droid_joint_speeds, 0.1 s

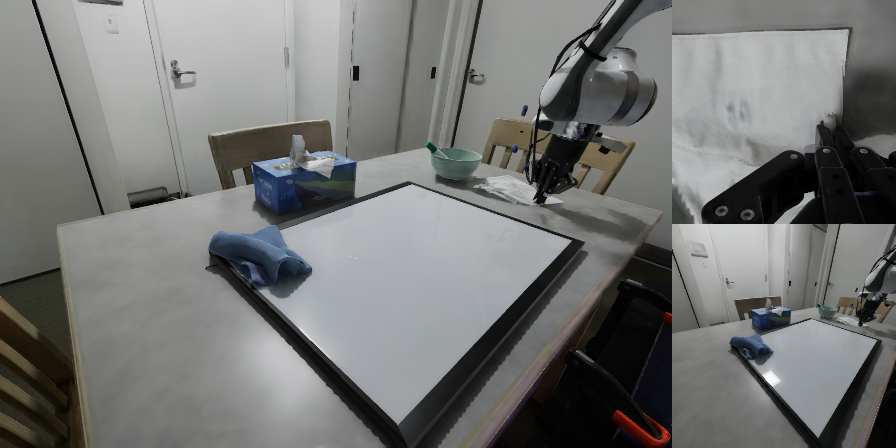R joints -44 35 1 -123 6 165 -112, 437 -402 17, 13 -6 -99, -87 48 -14, 8. Camera 182 518 327, 67 -58 -46, -64 -77 4

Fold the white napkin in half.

[-0.04, -0.15, 0.02, -0.18, 0.01, 0.03, -0.03, 0.99]
